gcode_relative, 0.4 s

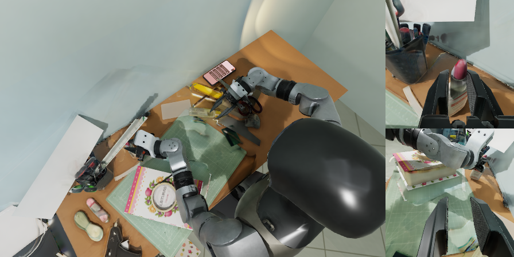R 286 -81 168, 1 96 -27, 98 4 18, 23. L 406 199 100, 72 65 -25, 67 -74 -1, 17. Camera 91 166 770, 31 -24 -92, -62 -78 0

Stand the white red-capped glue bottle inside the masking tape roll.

T1 G91 G1 X0.0 Y0.0 Z0.0 A0.0 B0.0 C0.0 S22.8
T2 G91 G1 X-57.8 Y-25.4 Z63.8 A-1.4 B-5.0 C-7.8 S0.0
